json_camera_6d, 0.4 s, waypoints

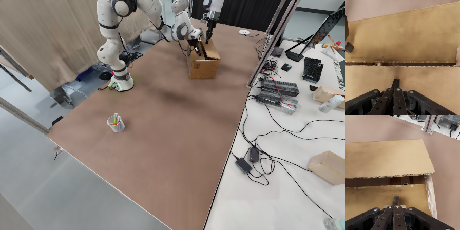R 235 -518 1176, 54 50 68, 1 80 -60, 0. L 313 -660 1243, -13 77 62, -2 -63 78, 0. Camera 854, -2 -59 -81
{"right": {"position": [0.235, -0.518, 1.176], "rotation": [0.843, -0.330, -0.424, 0.009, 0.798, -0.602], "gripper": 0.000}, "left": {"position": [0.313, -0.660, 1.243], "rotation": [-0.991, -0.091, -0.101, -0.022, -0.627, 0.779], "gripper": 0.000}}

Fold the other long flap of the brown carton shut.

{"right": {"position": [0.234, -0.523, 1.187], "rotation": [0.837, -0.346, -0.423, 0.036, 0.807, -0.590], "gripper": 0.000}, "left": {"position": [0.307, -0.643, 1.257], "rotation": [-0.990, -0.090, -0.108, -0.033, -0.601, 0.798], "gripper": 0.000}}
